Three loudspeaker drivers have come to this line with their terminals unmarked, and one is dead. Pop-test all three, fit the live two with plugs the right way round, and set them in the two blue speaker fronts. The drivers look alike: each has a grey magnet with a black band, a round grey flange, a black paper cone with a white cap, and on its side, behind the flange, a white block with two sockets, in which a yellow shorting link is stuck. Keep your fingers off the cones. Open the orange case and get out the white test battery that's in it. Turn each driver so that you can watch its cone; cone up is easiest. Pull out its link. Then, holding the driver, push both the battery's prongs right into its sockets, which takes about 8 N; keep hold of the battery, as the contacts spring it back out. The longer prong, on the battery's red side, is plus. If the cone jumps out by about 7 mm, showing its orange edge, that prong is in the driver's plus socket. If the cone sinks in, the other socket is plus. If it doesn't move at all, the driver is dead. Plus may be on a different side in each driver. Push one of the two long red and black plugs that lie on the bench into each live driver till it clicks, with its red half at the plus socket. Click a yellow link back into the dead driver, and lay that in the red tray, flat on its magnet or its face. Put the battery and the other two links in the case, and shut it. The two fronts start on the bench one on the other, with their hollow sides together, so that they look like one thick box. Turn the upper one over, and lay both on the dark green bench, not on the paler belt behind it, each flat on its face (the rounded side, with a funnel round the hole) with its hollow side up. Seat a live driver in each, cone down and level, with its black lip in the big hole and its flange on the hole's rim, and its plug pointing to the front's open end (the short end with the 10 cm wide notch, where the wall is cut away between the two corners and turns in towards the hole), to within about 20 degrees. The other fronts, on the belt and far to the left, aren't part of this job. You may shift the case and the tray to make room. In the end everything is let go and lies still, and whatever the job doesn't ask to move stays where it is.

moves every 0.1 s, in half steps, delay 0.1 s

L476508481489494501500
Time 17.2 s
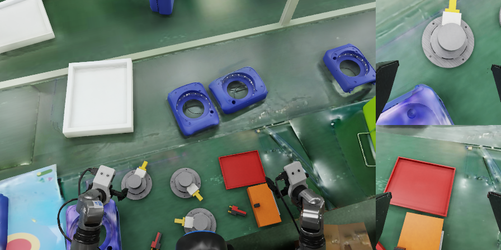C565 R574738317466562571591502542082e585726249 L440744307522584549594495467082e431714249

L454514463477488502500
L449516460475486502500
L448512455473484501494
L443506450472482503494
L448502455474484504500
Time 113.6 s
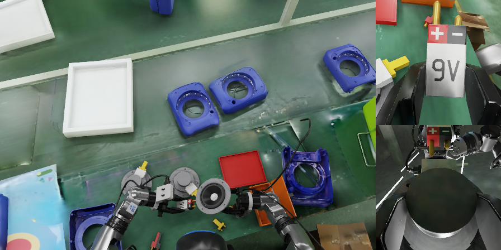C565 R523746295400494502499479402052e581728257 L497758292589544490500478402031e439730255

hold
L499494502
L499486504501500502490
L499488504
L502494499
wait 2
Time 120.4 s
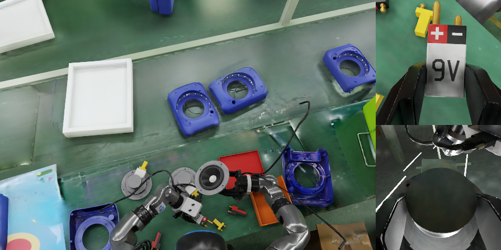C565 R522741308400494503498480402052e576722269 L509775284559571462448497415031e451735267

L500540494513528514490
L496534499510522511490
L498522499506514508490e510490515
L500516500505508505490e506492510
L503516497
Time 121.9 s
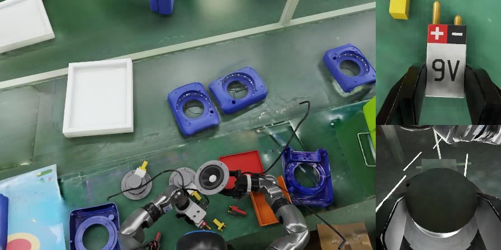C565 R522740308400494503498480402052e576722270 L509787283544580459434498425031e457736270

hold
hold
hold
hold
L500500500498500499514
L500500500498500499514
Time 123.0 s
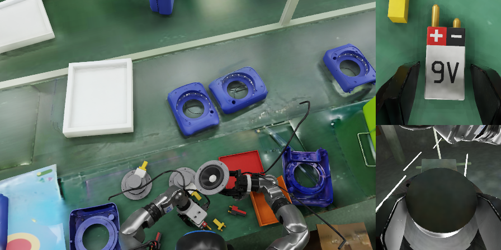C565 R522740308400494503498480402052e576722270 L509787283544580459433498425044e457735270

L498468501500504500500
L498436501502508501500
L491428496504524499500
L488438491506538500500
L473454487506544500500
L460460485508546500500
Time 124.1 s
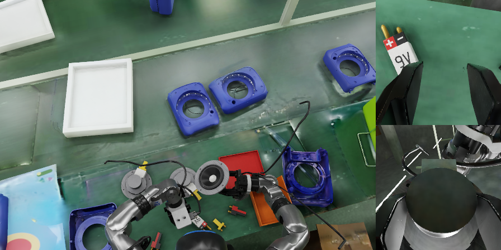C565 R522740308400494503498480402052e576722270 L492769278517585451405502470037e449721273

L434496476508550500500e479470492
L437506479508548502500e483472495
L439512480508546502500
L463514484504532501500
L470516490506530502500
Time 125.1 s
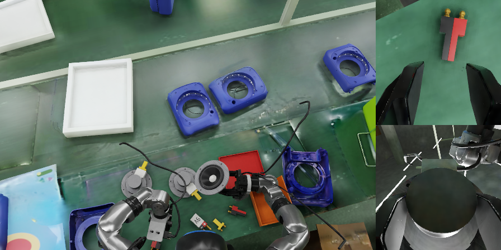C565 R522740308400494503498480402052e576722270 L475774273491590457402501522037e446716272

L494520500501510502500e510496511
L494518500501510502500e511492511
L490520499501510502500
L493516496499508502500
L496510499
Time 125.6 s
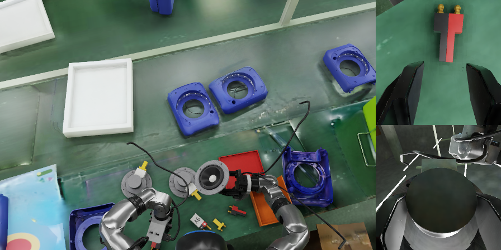C565 R522740308400494503498480402052e576722270 L474778273487590459404500529037e447717273

L496504499
L496504499
L498502499
hold
hold
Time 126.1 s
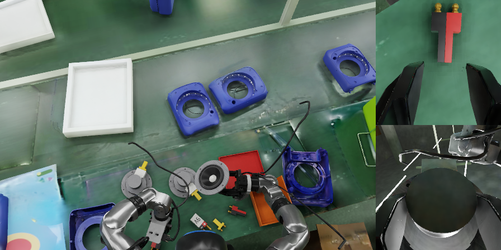C565 R522740308400494503498480402052e576722270 L474778273486590459405499530037e448717273

hold
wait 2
L500514494
L499526487
L497532489
L497526495
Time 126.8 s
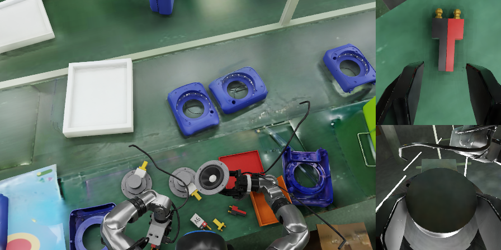C565 R522740308400494503498480402052e576722270 L474782270486590458405500530037e448719273

L497520497
L498516499
L499514498
L499516498
L497516497
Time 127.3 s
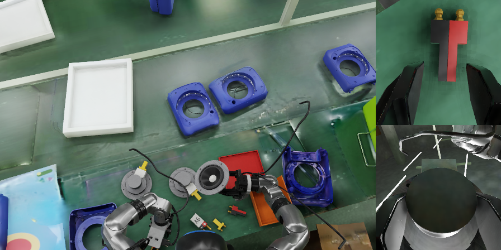C565 R522740308400494503498480402052e576722270 L474785269487590458405500530037e448722272

L497514497
L498508499
hold
L499502502500498500464
L500502500500498500464
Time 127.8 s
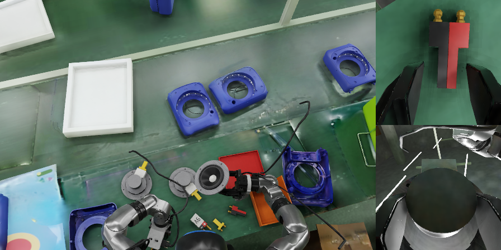C565 R522740308400494503498480402052e576722270 L473787269486590459405499530022e448723271

L500500500500500500479
L500500500500500500485
L500500500500500500485
L500500500500500500485
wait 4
L502476501500496500490
L502452501502492499490
L510448501501476496490
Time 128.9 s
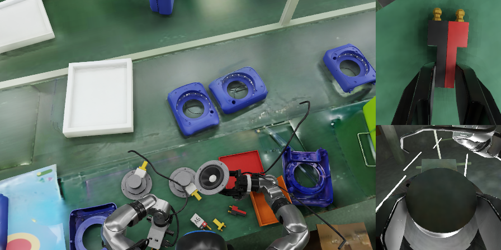C565 R522740308400494503498480402052e576722270 L473783269488591460404500528016e446721271

L515460500502464494490
L518470509500454494490
L518470519502452492490
L520470526502452492490
L520468528502452492490
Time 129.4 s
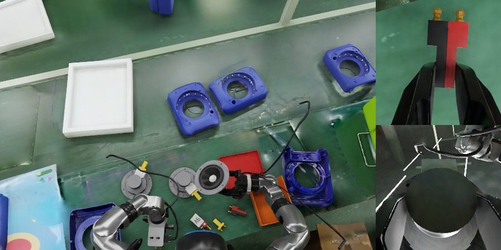C565 R522740308400494503498480402052e576722270 L475777271502591459400502500016e442716268

L520468532500452492490
L519470536498452491490
L520470542496452491490
L517470546496450491490
L516468550496450493490
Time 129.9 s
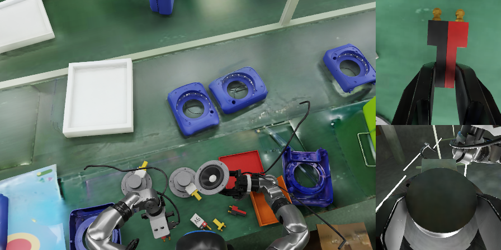C565 R522740308400494503498480402052e576722270 L479771278522590462408507463016e440713266

L515468552496450493490
L517468554494452492490
L515468554492452492490
L514468555490452491490
L517468554490452489490
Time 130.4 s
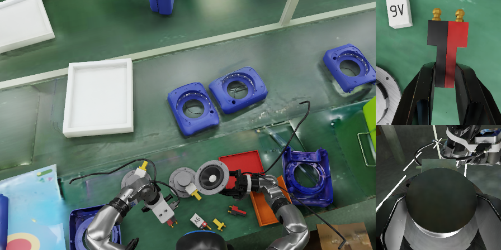C565 R522740308400494503498480402052e576722270 L482766287537587467425507435016e440711267

L517468554489452489490
L517468554489452489490
L517466552487454488490
L518466550485454488490
L519466546483456487490
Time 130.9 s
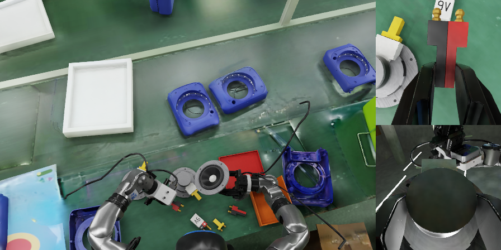C565 R522740308400494503498480402052e576722270 L486761297553580473452503413016e442711269

L519466544483456487490
L521464539481458487490
L524464535479458486490
L525464529477460484490
L525464523477460484490
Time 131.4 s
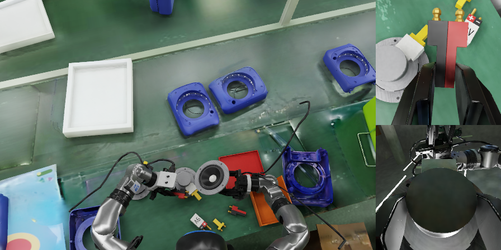C565 R522740308400494503498480402052e576722270 L490755304568571479483488402016e444710271

L535462517481466485490
L546458514485474488490
L532468511492486492490
L516478508499494496490
L504486507
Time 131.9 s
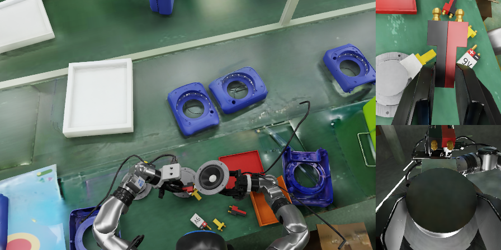C565 R522740308400494503498480402052e576722270 L496751306575564484499477403016e445709272

L504486507
L504486509
L502486509
L500490506
L501494504
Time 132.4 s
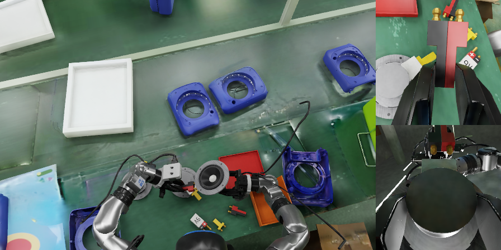C565 R522740308400494503498480402052e576722270 L497750306576564485499478402016e445709272

L499496504
hold
hold
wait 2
L504494501
L507490504499500498490
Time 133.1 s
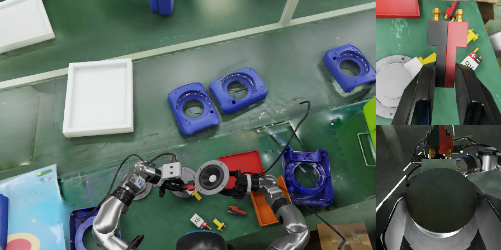C565 R522740308400494503498480402052e576722270 L497749307576564486499479402016e445709272

L507492504
L504498501
hold
hold
hold
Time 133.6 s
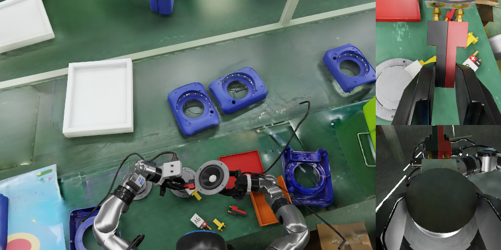C565 R522740308400494503498480402052e576722270 L498748307576563485499478402016e445708273

L508496500
L516492500
R499502498498498499490 L520488501
R497502495 L520488501501502498490
R495504495 L521486499
R494506492498496501490 L523482500503504495490
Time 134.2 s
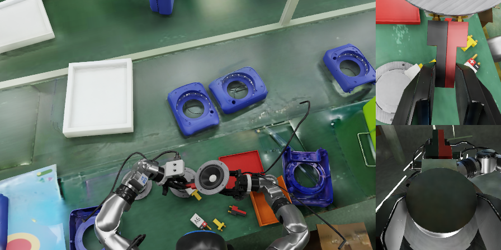C565 R522740308400494503498480402052e576722270 L500747308576563485500477403016e446708274

R492506492 L521484499503504495490
R494508492 L516488500503504495490
R494506492 L515486500503504495490
R495504495 L510490501503502497490
R497502495 L506494502
R499502498500500500490 L502498501502502499490
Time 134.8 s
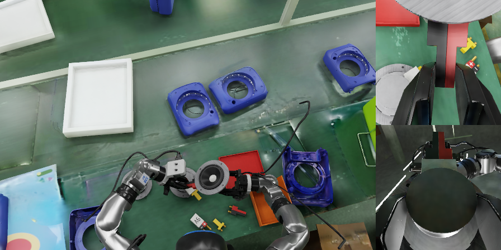C565 R522740308400494503499479402052e576722270 L501746308576563485500477403016e447708274

R500500500 L500502500502500501490
hold
hold
hold
hold
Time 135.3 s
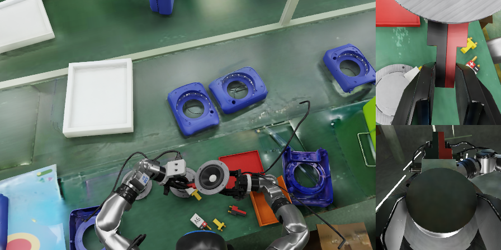C565 R522740308400494503499480402052e576722270 L501746308576563485500478403016e447708274

L500502500500500500521
L500500500500500500521
L500502500500500500516
hold
hold
hold
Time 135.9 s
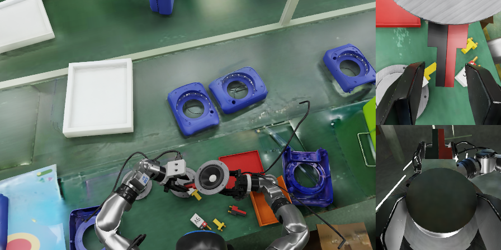C565 R522740308400494503499479402052e576722270 L501746308576563486500478402035e446707273

hold
L476482506502500501500
L453464512505500503500
L456468511505500503500
L466482518518500511500
L473492524529502516500
R509490513502514509490 L468494529539502523500
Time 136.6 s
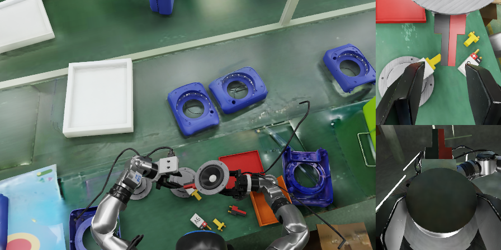C565 R522740308400494503499479402052e576722269 L494741310574566490500484401035e444705272

R520482528504528518490 L468498527541504525500
R529470539505538526490 L465500524541506525505
R534464544507540527490 L463502521539508525505
R539464541505540528490 L460504516538512527507
R541464540503540528490 L462504513538514527500
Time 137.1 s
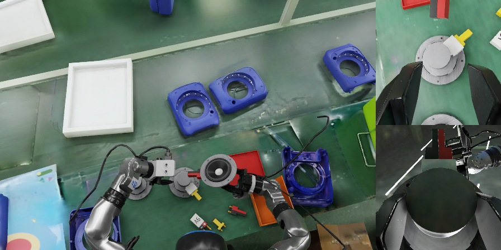C565 R527738314405481523481479404052e578724266 L487741315562578508496513401040e441702268

R546464539503540528490 L461508508538516529506
R550464538503540528490 L460510504536518528500
R554466537503540530490 L459514499534522528506
R557466536503540530490 L458516493532524529505
R560468532500538531490 L456522486528526528507
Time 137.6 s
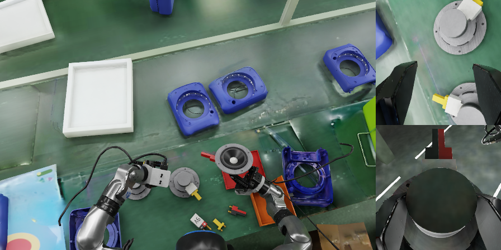C565 R537732322421464550458473413052e579727262 L478743316547585523479537409050e438700263

R564470531498538531490 L455524484525528529505
R567472528498536531490 L454530478521532528507
R568474526498536531490 L455532474519534530505
R570476525498536532490 L453536465515536529507
R571478521496536532490 L452540461513538528505
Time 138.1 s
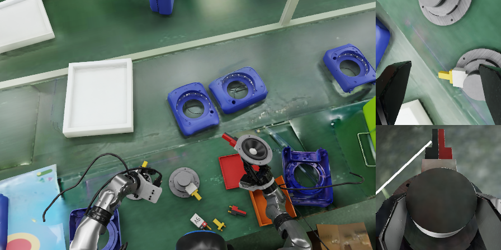C565 R550727328447451569444459428052e579729259 L468748312535589530451544425060e434700256

R573480519496534532490 L450544454507540527507
R574482517495534534490 L449546449501540527505
R576484516495532534490 L446546446495540526500
R574488511495530534490 L445546442491538525500
R550490507496520522490 L459534458493524517500
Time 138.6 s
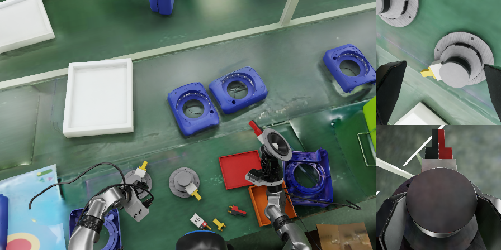C565 R566725332480446582440441446052e579730257 L457756302526593524424535446068e432700251

R548492505496520522490 L460534456490524516500
R555494504496522524490 L454536448485526517500
R549494503497518520490 L458532454486522515500
R547496502496518522490 L456532449481520516500
R553498504495518526490 L451534442477524517500
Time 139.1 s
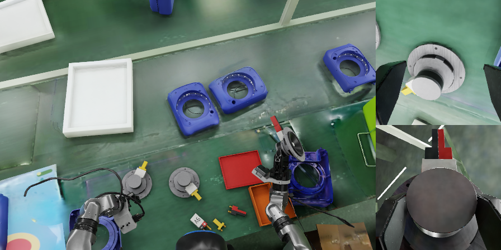C565 R578725334505449586445427460052e580731256 L449763293519598512410522461068e432701249

R545496502498516522490 L458530448480518513500
R548498500498516524490 L457526445476518512500
R554500500495518528490 L452526438472520513500
R544498499496516522490 L458522448476516512500
R546500498496516524490 L458520441472516513500
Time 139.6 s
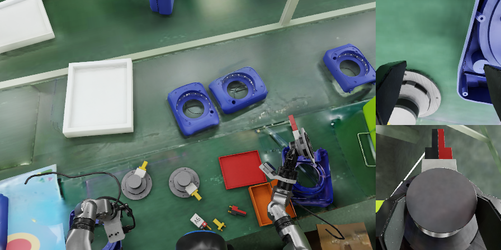C565 R589726334527457586457415471052e580731256 L440767282510599494404508474068e432702250

R554500498495518528490 L451520433465516514500
R563506496495520536490 L460516446472512511500
R564506494494520538490 L474508466484504506500
R562508494494520538490 L488504484493500502500
R558510492494518538490 L491504487495498503500
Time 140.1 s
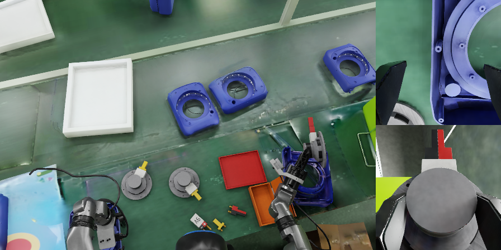C565 R602730334550473583479404482052e580730255 L435769275505598480402501481068e432703252

R556510492496518538490 L492506490
R554510491498516539490 L492506490
R552512491498514539490 L494504492
R548512492498514539490 L495502495
R545512493498512541490 L497502497
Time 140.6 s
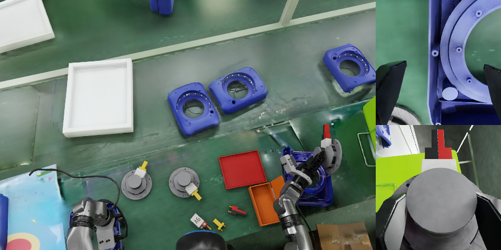C565 R613735332565496576509401488052e581729255 L435769274504598479402500481068e432703252

R541512492498512541490
R539510492500510539490
R535510493502510540490
R531510494504508540490
R526510495504506540490
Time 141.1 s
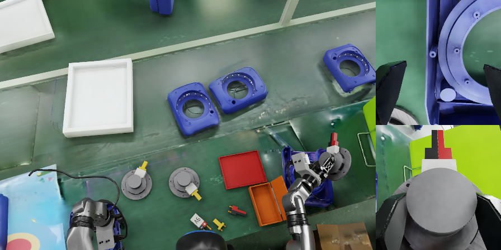C565 R621742329569522569541410489052e582728256 L435770274504598479402500480068e432703252

R522510495506504541490
R518508496506504541490
R513508499508504541490
R511506499510502542490
R506508500510500542490
